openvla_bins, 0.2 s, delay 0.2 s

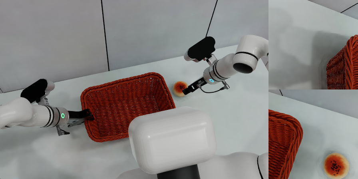R 204 -12 1073, -23 22 95, 79 -53 31, 62. L -149 96 1011, 43 12 90, 83 -45 -34, 13. Camera 1012, 0 -51 -86

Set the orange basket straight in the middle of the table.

127 129 133 128 128 128 255 128 130 131 128 128 128 0
